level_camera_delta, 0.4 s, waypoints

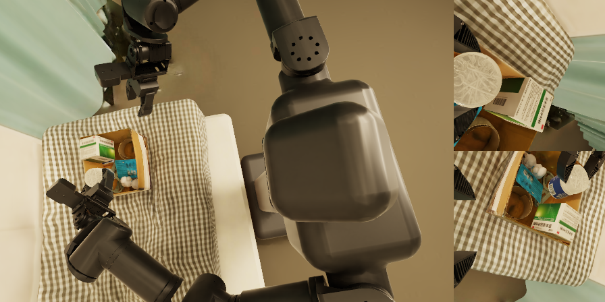R -285 725 312, -42 87 -27, -53 0 85, 61. L -428 812 93, -39 71 59, 75 -14 65, 63. Camera 953, 0 97 22, 100 0 0

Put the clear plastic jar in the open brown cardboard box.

R500500500500500500501 L503515500500500500485
